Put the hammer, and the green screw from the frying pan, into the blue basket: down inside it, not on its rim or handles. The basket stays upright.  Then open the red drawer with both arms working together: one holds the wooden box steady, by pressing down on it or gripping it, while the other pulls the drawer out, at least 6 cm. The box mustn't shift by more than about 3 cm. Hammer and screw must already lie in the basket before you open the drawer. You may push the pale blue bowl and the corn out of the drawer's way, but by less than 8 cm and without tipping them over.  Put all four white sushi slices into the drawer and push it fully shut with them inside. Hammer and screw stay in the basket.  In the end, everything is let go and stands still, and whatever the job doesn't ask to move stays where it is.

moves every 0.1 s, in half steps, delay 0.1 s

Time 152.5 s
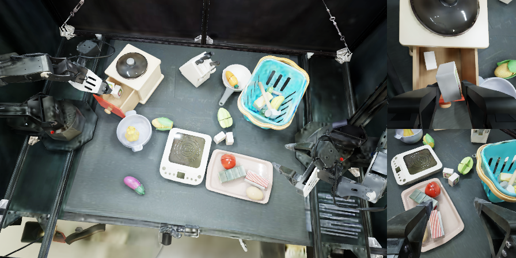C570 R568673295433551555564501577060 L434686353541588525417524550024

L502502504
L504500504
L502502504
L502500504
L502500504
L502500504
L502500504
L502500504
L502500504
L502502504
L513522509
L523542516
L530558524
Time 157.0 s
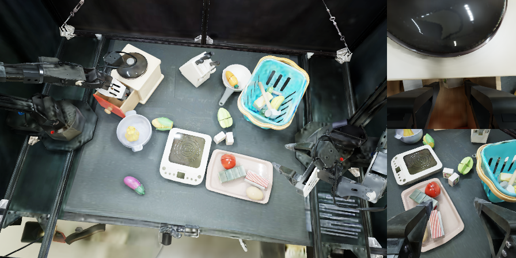C570 R568673295433551555564501577060 L445708360541588525417524550032

L487470491
L473442482
L474412470500502502519
L485392463500504500519
L525412462500510500510
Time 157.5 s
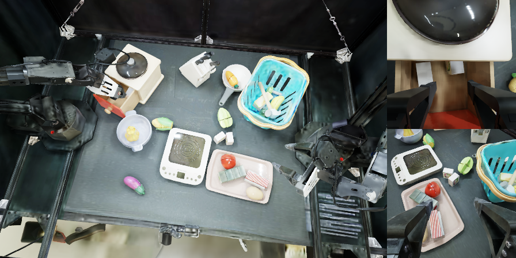C570 R568673295433551555564501577060 L440697356539589525416523550049

L558440468502516502500
L578460468502518504500
L565472477502514502500
L567476477500514502500
L572476477500512502500
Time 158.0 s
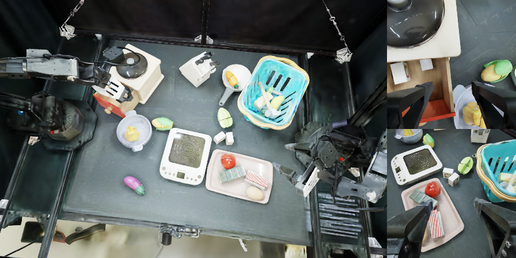C570 R568673295433551555564501577060 L451690350538590521421520558050

L584476472500514502500
L568478475500512500500
L568480475500512500500
L576478472500514500500
L586480466500518502500
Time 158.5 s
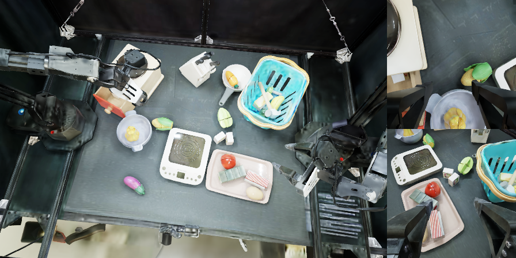C570 R568673295433551555564501577060 L466688345536592517426518565050

L568482473500514500500
L568482473500512500500
L574482471500514500500
L586480464500518500500
L568482471500514500500
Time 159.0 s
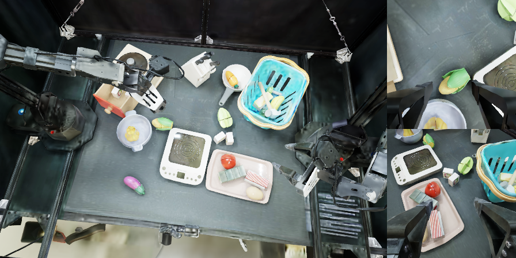C570 R568673295433551555564501577060 L481688339534593513432515572050

L568484471498512498500
L576488468498514498500
L584490464498518500500
L566488469500514498500
L566492469500514498500
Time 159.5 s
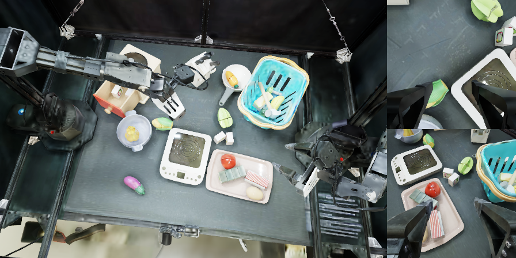C570 R568673295433551555564501577060 L495690334531595508439513578050

L572496467500514498500
L579500462498516500500
L564496467498514498500
L562500471498514498500
L568506469500514498500
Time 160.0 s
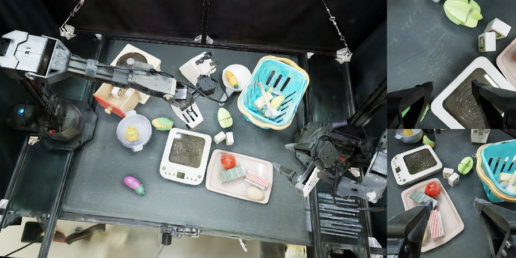C570 R568673295433551555564501577060 L508695329528596505447511584050

L574510465500516498500
L558500468498512496500
L552494472498510496500
L548490474498510496500
L544492477500510496500
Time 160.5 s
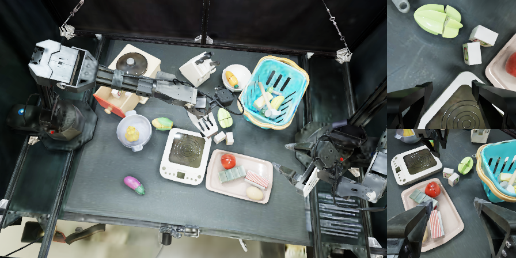C570 R568673295433551555564501577060 L519703325525597502453510588050

L539486479500508494500
L532482478500508494500
L527474482499506492500
L523474482499504492500
L523474484500504494500
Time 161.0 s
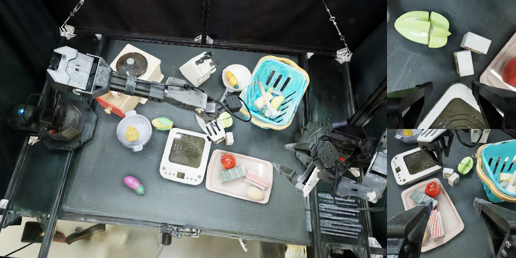C570 R568673295433551555564501577060 L523706323524597501456510589050

L525472482500506494500
L523472482497504492500
L523470482497504492500
L521472484499504492500
L517468487499504492500
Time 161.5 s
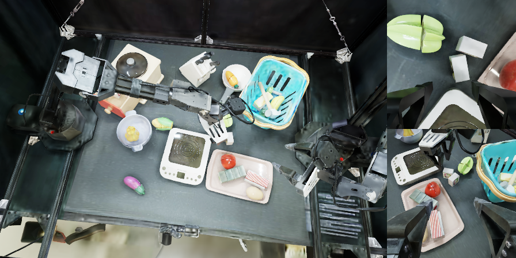C570 R568673295433551555564501577060 L526708322523597500458510590050

L513466489499504492500
L513464487499502492500
L511464489499502492500
L511462487499502492500
L511462489499502492500
L513462487499502492500
L511464489499502492500
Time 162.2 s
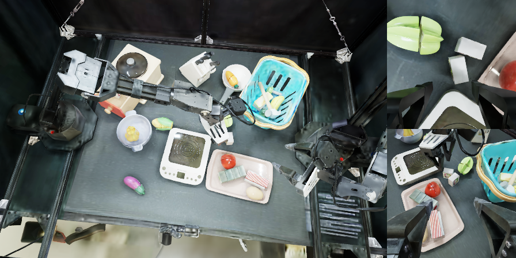C570 R568673295433551555564501577060 L526708322523597500458510590050

L511464489499502492500
L509464487499502492500
L509464489499502492500
L511464487499502492500
L511464489499502492500
L511464487499502492500
L500500500500500500500
hold
L502490498
L504480500
